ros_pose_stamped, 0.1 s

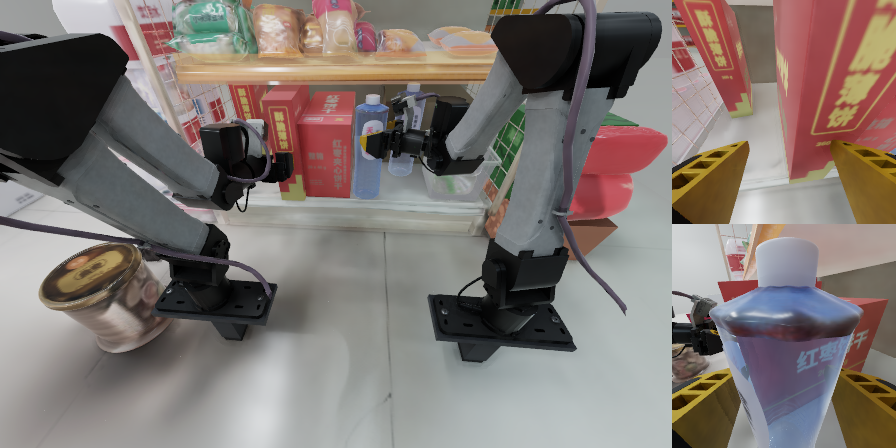R 389 -31 174, 40 91 -1, 91 -40 -7, 76. L 326 221 133, 97 -11 -23, -10 -99 3, 82. Camera -233 -7 422, 74 9 -66, 10 -100 -2
right_pose: {position: {x: 0.3891, y: -0.0308, z: 0.1738}, orientation: {x: -0.609, y: -0.367, z: -0.575, w: 0.404}}
right_gripper: {position: 0.0758}
left_pose: {position: {x: 0.3264, y: 0.2212, z: 0.1332}, orientation: {x: 0.784, y: -0.031, z: 0.618, w: 0.044}}
left_gripper: {position: 0.0818}

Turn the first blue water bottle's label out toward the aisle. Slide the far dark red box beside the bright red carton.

right_pose: {position: {x: 0.4010, y: -0.0374, z: 0.1796}, orientation: {x: -0.600, y: -0.372, z: -0.604, w: 0.369}}
right_gripper: {position: 0.0644}
left_pose: {position: {x: 0.3398, y: 0.2383, z: 0.1516}, orientation: {x: 0.766, y: -0.005, z: 0.643, w: 0.006}}
left_gripper: {position: 0.0817}
